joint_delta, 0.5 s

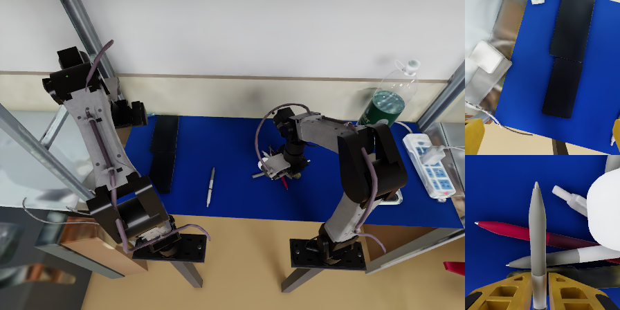R joints 22 96 58 -52 3 -99, 261 -132 38, 2 -5 -100, 86 52 -1, 10. L joints 31 76 90 -82 7 15, 241 352 279, 39 10 -91, 25 -97 0, 94. Camera -198 32 828, 54 3 -84, 5 -100 -1

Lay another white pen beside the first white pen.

R500427498500501499495
